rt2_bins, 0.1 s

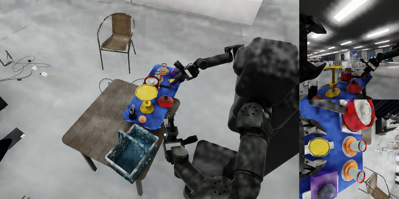R 491 -339 163, 69 -4 -72, -6 -100 0, 72. L 371 180 391, 52 -83 21, 18 -13 -97, 82. Camera 228 750 1192, 26 -60 -75, -92 -39 0

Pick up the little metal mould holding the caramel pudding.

0 128 128 128 128 128 128 183 128 128 128 128 128 128 58
